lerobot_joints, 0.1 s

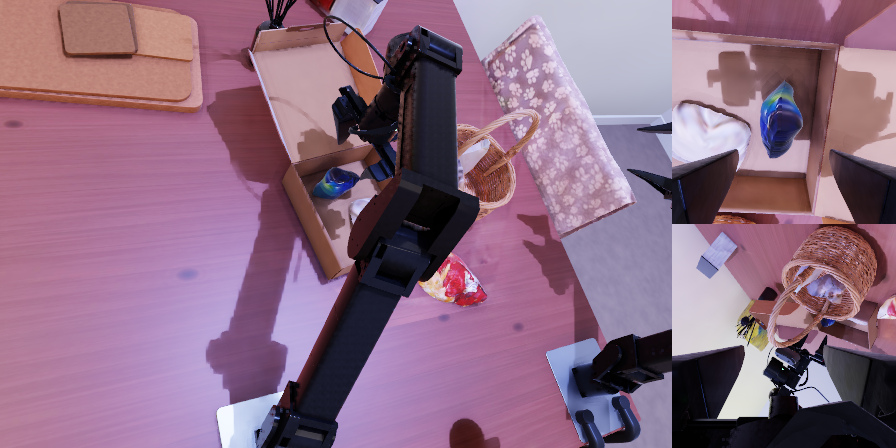R joints -27 93 93 -80 -60 -115, 340 -311 273, 47 73 -49, -83 17 -54, 67. L joints -23 130 124 -83 1 48, 408 142 111, 1 0 -100, 94 35 1, 70. Camera 14 501 743, 37 -40 -84, -19 -91 36
{"right_j1.pos": -27.0, "right_j2.pos": 93.0, "right_j3.pos": 93.4, "right_j4.pos": -79.7, "right_j5.pos": -59.8, "right_j6.pos": -115.4, "right_grip.pos": 77, "left_j1.pos": -22.6, "left_j2.pos": 130.3, "left_j3.pos": 123.6, "left_j4.pos": -83.2, "left_j5.pos": 0.9, "left_j6.pos": 48.1, "left_grip.pos": 80}

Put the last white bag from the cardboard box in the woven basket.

{"right_j1.pos": -27.0, "right_j2.pos": 93.0, "right_j3.pos": 93.4, "right_j4.pos": -79.7, "right_j5.pos": -59.8, "right_j6.pos": -115.4, "right_grip.pos": 75, "left_j1.pos": -23.6, "left_j2.pos": 130.0, "left_j3.pos": 123.9, "left_j4.pos": -85.6, "left_j5.pos": 2.8, "left_j6.pos": 36.8, "left_grip.pos": 86}
